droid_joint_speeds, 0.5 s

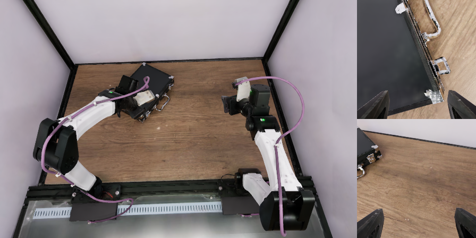R joints -2 55 44 -21 -15 -9, 322 -271 232, 83 23 -52, 26 -96 0, 70. L joints -26 95 67 -33 0 34, 363 125 119, 44 -21 -87, -81 -52 -28, 57. Camera -162 -44 923, 49 -1 -87, -4 -100 -1

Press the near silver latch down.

[0.00, 0.00, 0.00, 0.00, 0.00, 0.00, 0.21, 0.01, 0.39, 0.57, -0.43, 0.11, -0.48, 0.37]
